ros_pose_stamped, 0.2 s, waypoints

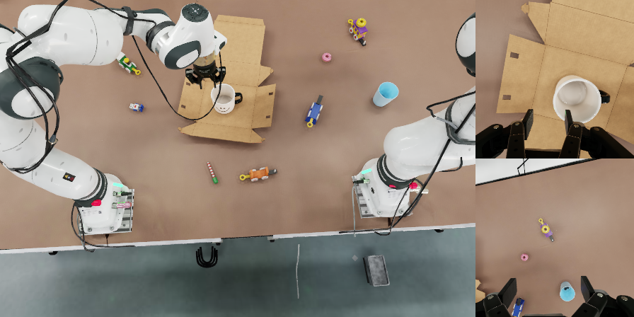R 587 -575 483, 7 -4 -100, -18 -98 2, 88. L 352 106 163, 0 1 -100, 2 -100 -1, 48. Camera -255 16 1139, 31 0 -95, -6 -100 -1
right_pose: {position: {x: 0.5874, y: -0.5746, z: 0.4834}, orientation: {x: 0.995, y: -0.092, z: 0.035, w: 0.015}}
right_gripper: {position: 0.0883}
left_pose: {position: {x: 0.3520, y: 0.1059, z: 0.1628}, orientation: {x: -1.000, y: -0.008, z: -0.002, w: 0.007}}
left_gripper: {position: 0.0482}

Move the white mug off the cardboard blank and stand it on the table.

right_gripper: {position: 0.0890}
left_pose: {position: {x: 0.3511, y: 0.1004, z: 0.1185}, orientation: {x: -1.000, y: -0.008, z: -0.002, w: 0.001}}
left_gripper: {position: 0.0338}
